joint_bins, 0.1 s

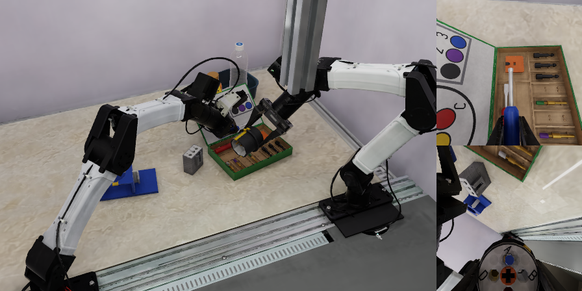R joints 33 64 51 -44 -36 97, 175 -168 177, 4 72 -69, -80 -39 -46, 56. L joints -57 143 126 -28 13 17, 324 -169 95, 18 -70 -69, -98 -21 -5, 15. Camera -643 245 909, 72 -27 -64, -36 -93 -1

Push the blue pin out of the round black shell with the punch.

128 128 128 128 128 128 41 128 129 127 130 128 128 0
